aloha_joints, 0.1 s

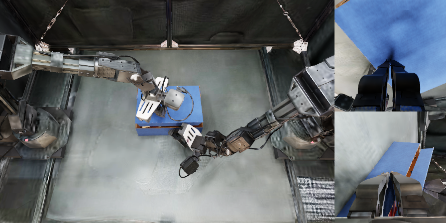R joints 18 19 42 61 -42 -119, -11 -12 58, 36 79 -50, 21 45 87, 0. L joints 9 11 13 -13 48 40, 36 18 120, -14 -33 -93, 91 -40 1, 0. Camera -295 -15 828, 43 2 -90, 1 -100 -2
[0.163, 0.187, 0.233, -0.232, 0.837, 0.693, 0.00, 0.316, 0.327, 0.725, 1.065, -0.738, -2.074, 0.00]

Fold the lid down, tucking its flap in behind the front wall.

[0.148, 0.218, 0.249, -0.236, 0.815, 0.698, 0.00, 0.316, 0.327, 0.725, 1.065, -0.738, -2.074, 0.00]
